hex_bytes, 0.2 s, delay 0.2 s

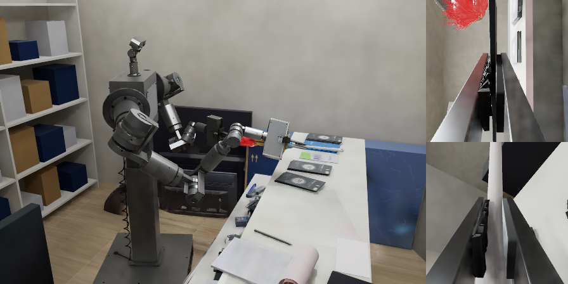R 391 574 1519, 97 21 -13, -25 84 -48, 9. L 97 652 1867, 71 0 -71, 0 100 0, 3. Base. Camera 1054, 0 34 94, 100 0 0

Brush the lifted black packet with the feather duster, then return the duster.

9DC9768D36D87EB717FFF800800800800800800FFF800800803
